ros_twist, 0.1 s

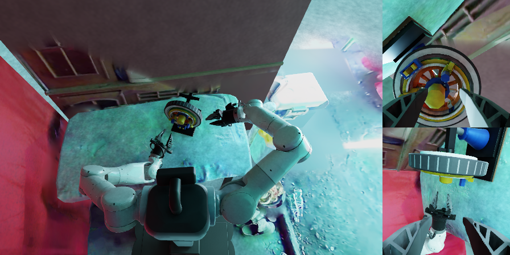R 463 -168 279, 19 81 -56, -9 -55 -83, 45. L 484 65 137, 93 -36 2, 26 72 64, 44. Camera -169 -33 1320, 50 -3 -86, -5 -100 0

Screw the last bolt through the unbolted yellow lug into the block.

right_twist: {linear: {x: 0.000, y: 0.000, z: 0.000}, angular: {x: 0.00, y: 0.00, z: 0.00}}
right_gripper: {position: 0.045}
left_twist: {linear: {x: -0.014, y: 0.010, z: 0.000}, angular: {x: 0.00, y: 0.00, z: 0.00}}
left_gripper: {position: 0.045}
